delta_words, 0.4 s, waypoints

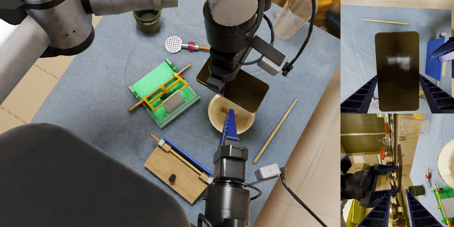R 135 667 109, 18 16 97, -2 99 -16, 30. L 140 675 194, 23 92 -31, -52 -15 -84, 83. Camera 904, 0 99 17, 100 0 0

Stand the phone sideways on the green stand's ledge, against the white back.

R left 1 up 2 away 4 tipaway 0 close 1 L right 4 up 2 near 1 tipaway 0 close 41
